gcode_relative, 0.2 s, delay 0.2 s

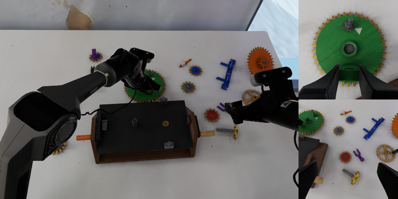R 287 -269 202, 63 17 -75, 25 -97 -1, 100. L 446 15 49, 32 -14 -94, -40 -92 0, 30. Camera 2 4 683, 52 -3 -85, -2 -100 2

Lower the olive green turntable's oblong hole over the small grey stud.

T2 G91 G1 X0.6 Y-0.4 Z2.0 A-0.1 B-0.2 C0.1 S22.0
